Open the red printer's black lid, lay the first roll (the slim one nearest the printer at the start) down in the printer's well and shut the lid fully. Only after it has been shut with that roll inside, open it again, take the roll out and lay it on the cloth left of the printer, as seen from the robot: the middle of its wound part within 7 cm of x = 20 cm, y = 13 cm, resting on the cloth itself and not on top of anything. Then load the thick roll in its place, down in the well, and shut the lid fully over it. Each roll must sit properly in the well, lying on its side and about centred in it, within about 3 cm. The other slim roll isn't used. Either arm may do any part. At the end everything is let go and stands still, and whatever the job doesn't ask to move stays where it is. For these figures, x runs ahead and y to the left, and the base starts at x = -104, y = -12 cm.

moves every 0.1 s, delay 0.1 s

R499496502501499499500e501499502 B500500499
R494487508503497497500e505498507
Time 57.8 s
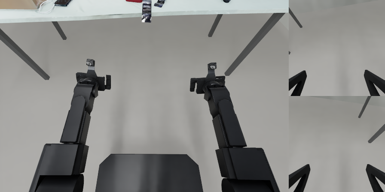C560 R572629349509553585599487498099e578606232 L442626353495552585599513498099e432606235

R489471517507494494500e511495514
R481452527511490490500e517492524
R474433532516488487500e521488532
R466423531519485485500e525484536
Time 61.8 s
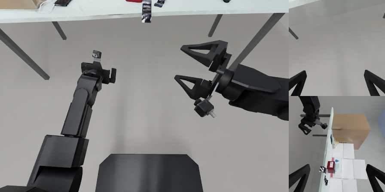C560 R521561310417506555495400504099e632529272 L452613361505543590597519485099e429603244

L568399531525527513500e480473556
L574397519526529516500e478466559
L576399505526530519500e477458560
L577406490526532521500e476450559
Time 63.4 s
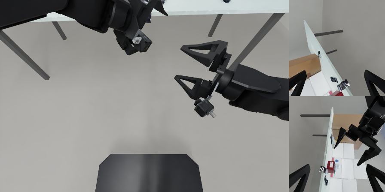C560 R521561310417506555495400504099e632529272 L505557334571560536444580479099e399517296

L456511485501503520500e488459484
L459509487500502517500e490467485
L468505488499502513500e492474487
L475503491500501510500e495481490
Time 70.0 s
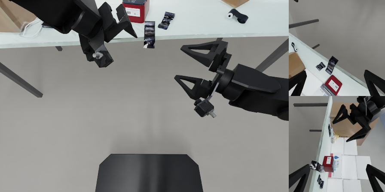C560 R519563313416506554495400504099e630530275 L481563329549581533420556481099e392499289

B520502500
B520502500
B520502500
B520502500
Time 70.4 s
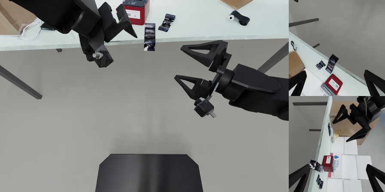C560 R519562312416506554495400504099e630530274 L482563329549581533420556481099e392498289

B520502500
B520503500
B520503500
B521503500
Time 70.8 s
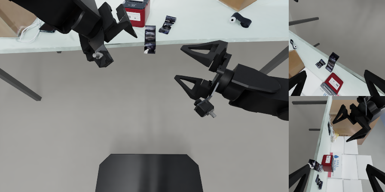C560 R522562310418506556495400504099e632530270 L485563328550581532419556483099e394498291

B521502500
B521502500
B520502500
B520502500
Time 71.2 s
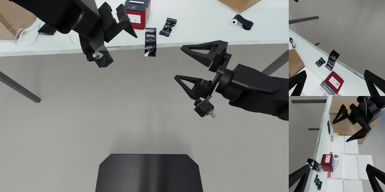C560 R523560307417506555495400504099e633528268 L486561324549581533419556482099e395496285

B520502500
B520502500
B520502500
B520502500
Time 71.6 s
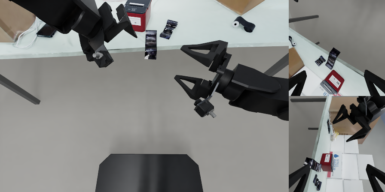C560 R522563312416506554495400504099e632531275 L484564329549581533420556481099e394499289

B520502500
B520502500
B520502500
B521502500
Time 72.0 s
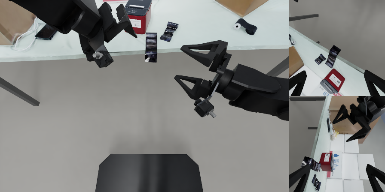C561 R522562309417506555495400504099e632530270 L484563326549581533419556482099e394499288

B521502500
B521502500
B521502500
B520502500
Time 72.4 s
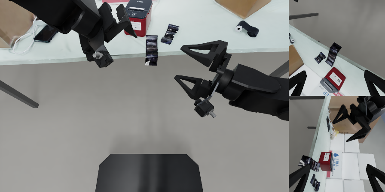C560 R523562311416506554495400504099e633530274 L485563329549581533420556481099e395498289

B520502500
B520502500
B520502500
B520502500
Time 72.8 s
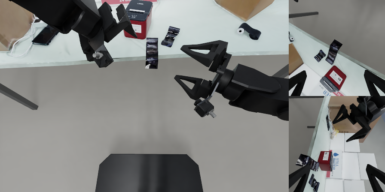C560 R520561309416506554495400504099e631529272 L482562326549581533420556481099e393497286

B520502500
B520502500
B520502500
B520502500
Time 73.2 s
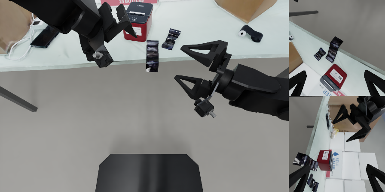C560 R525558315416506554495400504099e635526278 L487559331549581533420556481099e397494291

B520502500
B520502500
B520502500
B521502500
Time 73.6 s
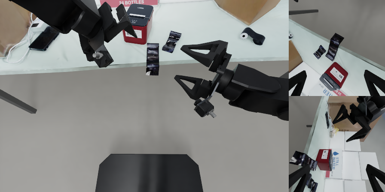C560 R518564309416506554495400504099e628532271 L480565326549581533420556481099e390500286

B521502500
B521502500
B520502500
B520502500
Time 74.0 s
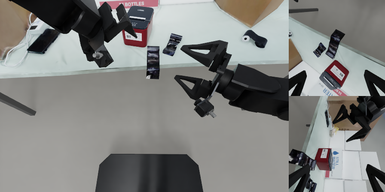C560 R518563313417506555495400504099e629531274 L481564330549581532419556482099e390499292

B520502500
B520502500
B520502500
B520503500
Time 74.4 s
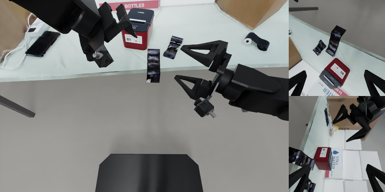C560 R522563310417506555495400504099e632531271 L484564327549581533420556482099e394499288

B520503500
B520502500
B521502500
B521502500
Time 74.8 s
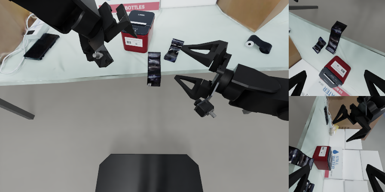C560 R522563310416506554495400504099e632531273 L484564327549581533420556480099e394499287

B521502500
B520502500
B520502500
B520502500
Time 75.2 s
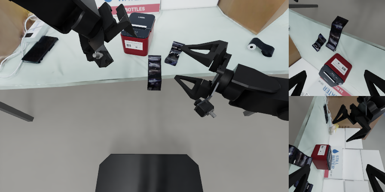C560 R520565314416506555495400504099e630533277 L482566332549581533420556481099e392501292

B520502500
B520502500
B520502500
B520502500
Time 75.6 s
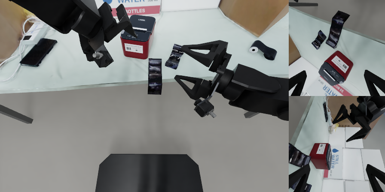C560 R522564311417506555495400504099e632532273 L484565329549581533419556482099e394500290

B520502500
B520502500
B521502500
B521502500
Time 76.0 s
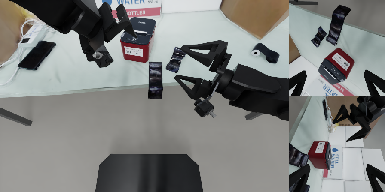C560 R523562311417506555495400504099e633530272 L486563329549581532419556482099e395498291

B521502500
B520502500
B520502500
B520502500
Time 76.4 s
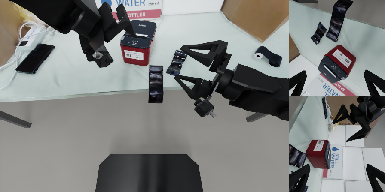C560 R522563313416506554495400504099e632531276 L484564331549581533420556481099e394499291

B520502500
B520502500
B520502500
B520502500
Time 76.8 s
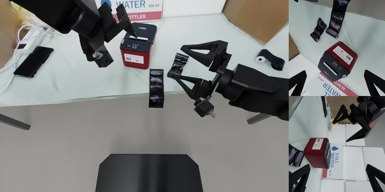C560 R521562310416506554495400504099e632529272 L483562327549581533420556481099e393498288

B520502500
B521502500
B521503500
B521503500
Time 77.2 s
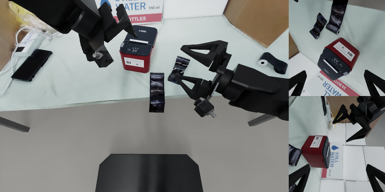C560 R523560310417506555495400504099e633528271 L485561327549581533420556482099e395496288

B520502500
B520502500
B520502500
B520502500
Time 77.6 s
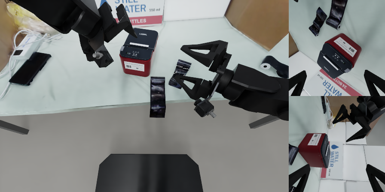C560 R522562312416506554495400504099e633530275 L484563329549581533420556481099e394498289

B520502500
B520502500
B520502500
B520502500
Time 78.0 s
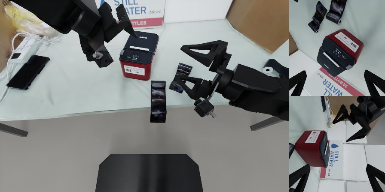C560 R524562311416506554495400504099e634530273 L486563328549581533420556481099e396498289

B521502500
B521502500
B521502500
B520502500
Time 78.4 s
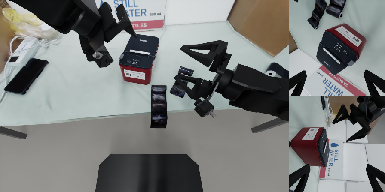C560 R526561316416506554495400504099e636529278 L488562333549581533420556481099e398497294

B520502500
B520502500
B520502500
B515502500
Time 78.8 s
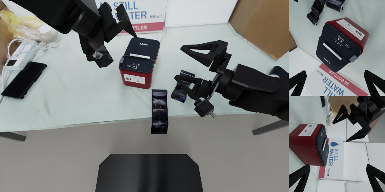C559 R521563313416506554495400504099e631531274 L483564330549581533420556481099e393499290

B510502500
B506501500
hold
hold
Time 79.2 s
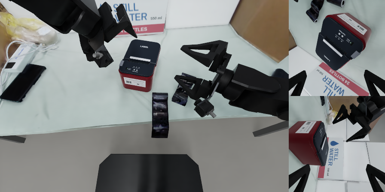C560 R520563307417506555495400504099e630531269 L482564324549581533420556482099e392499285

hold
hold
R499502504500500500460
R498505508500500500460
R496512519500500500460
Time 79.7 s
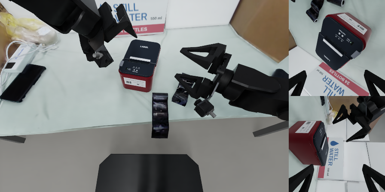C560 R520563307416506555495400504075e630531269 L482564324549581533420556482099e392499285

R494520530500501499473
R494526537500502498489
R495525535
R497521529
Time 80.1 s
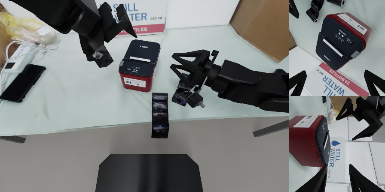C560 R517568316416506553495400503038e626534274 L482564324549581533420556482099e392499285

R497519523
R496518518
R496518516
R496515513
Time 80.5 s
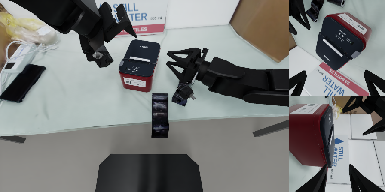C560 R516573323416506554494400502038e622536278 L482564324549581533420556482099e392499285

R497513510
R496512507
R496512505
R495512505
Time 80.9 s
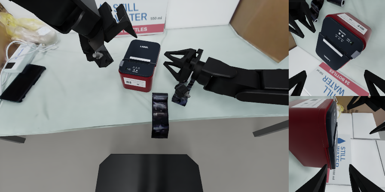C560 R514576326416507554494400503038e620538280 L482564324549581533420556482099e392499285

R497510504
R497510503
R497510503
R497509503
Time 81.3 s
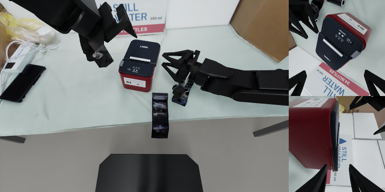C560 R513578327416507554494400503038e618540281 L482564324549581533420556482099e392499285

R498507502
R500506502
R500506501
R500506502
R500506501
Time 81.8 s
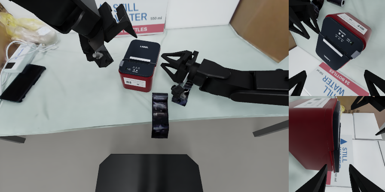C560 R512579327416507554494400503038e618540282 L482564324549581533420556482099e392499285

R499504501
hold
hold
hold
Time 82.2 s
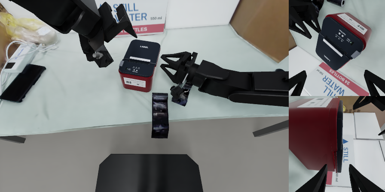C560 R512580327417507555494400504038e617541282 L482564324549581533420556482099e392499285

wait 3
R498499501
R496499501
R491497501
R488496502
R487494502
R489492503500501501500
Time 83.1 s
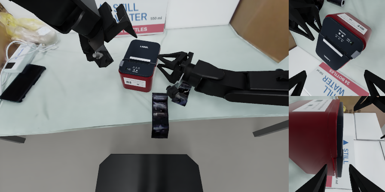C560 R509580327417507555494400504038e615542284 L482564324549581533420556482099e392499285

R493490503
R492486501
R493483501499499501500
R494480501497498502500
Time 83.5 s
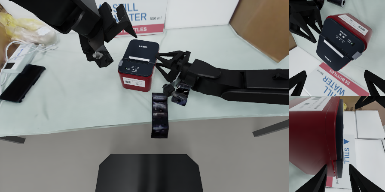C560 R508580329418509557493400506038e614542285 L482564324549581533420556482099e392499285

R494478501492498504500
R495477501488498505500
R496475501487498506494
R498474502485498507494
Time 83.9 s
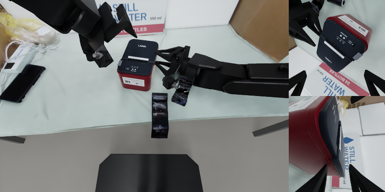C560 R507579331418517555496403524037e614539286 L482564324549581533420556482099e392499285

R499475503485498507489
R500475505486499506493
R502478506484499505500
R502478507484499505500
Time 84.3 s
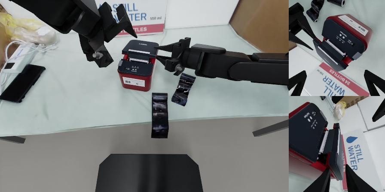C560 R506575332416524549504413549025e615535286 L482564324549581533420556482099e392499285

R505479513485501505500
R506480515485501505500
R508484519485501504500 L503500496500500502477
R508485520485502504500 L506502493500501504477
